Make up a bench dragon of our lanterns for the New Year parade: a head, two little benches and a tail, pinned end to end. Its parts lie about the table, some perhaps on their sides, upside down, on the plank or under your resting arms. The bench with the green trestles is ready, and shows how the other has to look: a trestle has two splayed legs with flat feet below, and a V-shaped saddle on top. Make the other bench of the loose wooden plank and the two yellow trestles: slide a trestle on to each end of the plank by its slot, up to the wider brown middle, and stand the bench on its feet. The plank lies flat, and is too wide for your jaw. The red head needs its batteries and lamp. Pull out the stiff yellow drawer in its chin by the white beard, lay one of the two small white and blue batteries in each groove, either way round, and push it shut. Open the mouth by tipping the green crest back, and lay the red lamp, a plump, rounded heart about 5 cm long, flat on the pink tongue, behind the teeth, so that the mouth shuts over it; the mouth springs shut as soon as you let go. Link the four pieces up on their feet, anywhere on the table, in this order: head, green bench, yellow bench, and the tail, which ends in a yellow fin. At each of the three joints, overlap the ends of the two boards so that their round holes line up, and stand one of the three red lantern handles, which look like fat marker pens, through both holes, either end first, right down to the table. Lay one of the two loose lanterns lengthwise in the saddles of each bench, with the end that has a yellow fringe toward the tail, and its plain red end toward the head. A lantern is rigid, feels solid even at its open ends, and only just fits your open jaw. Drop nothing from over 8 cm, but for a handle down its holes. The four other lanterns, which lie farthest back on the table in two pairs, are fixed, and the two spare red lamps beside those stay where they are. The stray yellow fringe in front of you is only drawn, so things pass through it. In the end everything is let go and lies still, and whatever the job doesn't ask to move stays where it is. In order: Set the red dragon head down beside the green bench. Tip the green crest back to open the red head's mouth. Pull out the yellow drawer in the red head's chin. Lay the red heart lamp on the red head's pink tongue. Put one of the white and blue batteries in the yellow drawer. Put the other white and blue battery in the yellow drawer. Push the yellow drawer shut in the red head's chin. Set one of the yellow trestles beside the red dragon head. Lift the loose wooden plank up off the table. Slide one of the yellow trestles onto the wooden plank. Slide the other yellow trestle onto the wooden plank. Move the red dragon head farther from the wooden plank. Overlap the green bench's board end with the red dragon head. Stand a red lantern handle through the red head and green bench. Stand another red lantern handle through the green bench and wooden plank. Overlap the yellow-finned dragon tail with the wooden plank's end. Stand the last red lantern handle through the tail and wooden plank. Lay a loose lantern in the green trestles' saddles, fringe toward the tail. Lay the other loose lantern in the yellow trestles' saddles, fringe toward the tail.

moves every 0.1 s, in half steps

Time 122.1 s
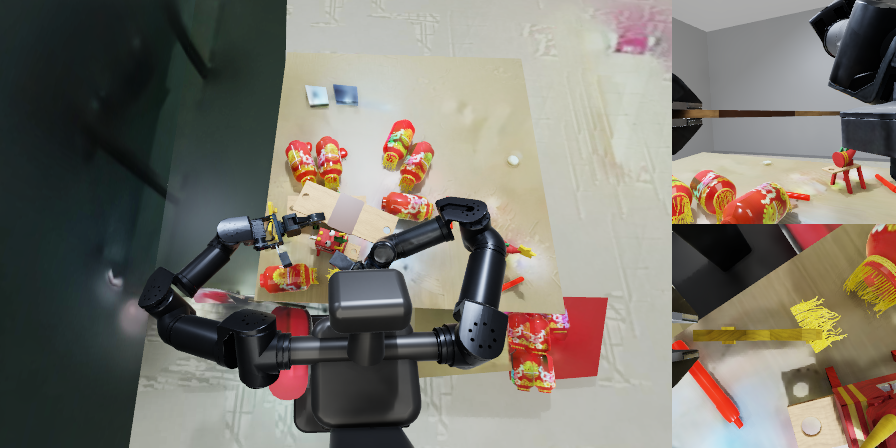C571 R523792292500600500557500582021e594704314 L492748342596503529496600501006e395716265

L525498504494502487495e518524513
L504502501
L500504500
L500504498
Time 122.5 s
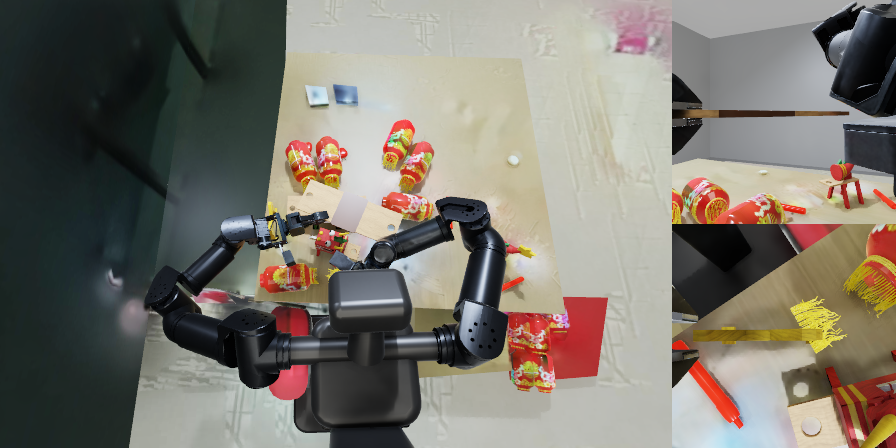C571 R523792292500600500557500582021e594704314 L493748343596500529500600500006e396718266

L502504498
L502504498
hold
R500512500500500500512
R502524500500500500512
R502530498500500498507
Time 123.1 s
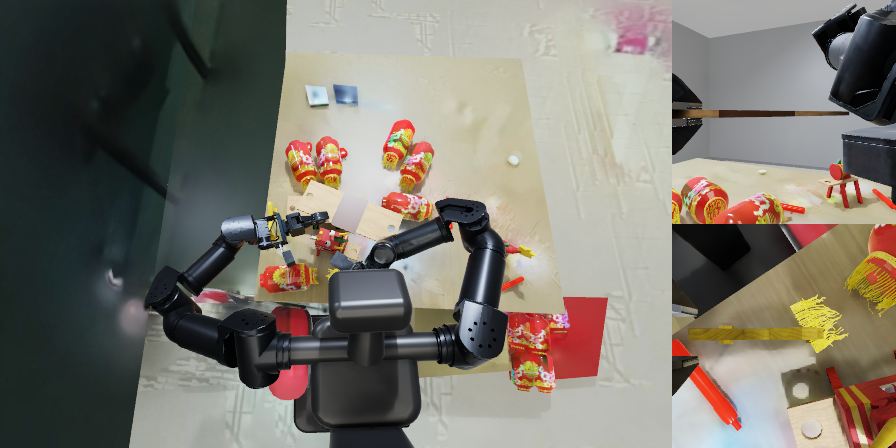C571 R524795292500600500557500582031e594705314 L494748343596500529500600500006e397719266

R500530498
R498520498
R500520498
R500526500
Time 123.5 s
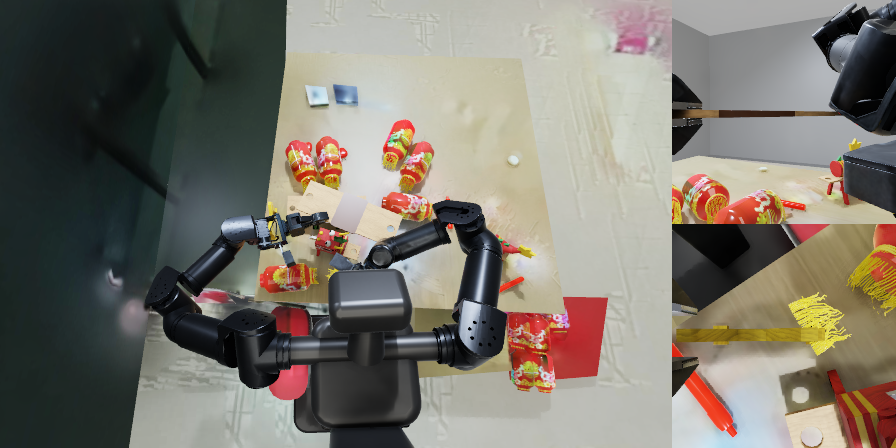C571 R523799292500600500557500582032e593708313 L493749343596502529499600499006e397719266

R502532498 L502494500
R502530498 L502492500
R504530497 L502492498
R504532497 L502492498
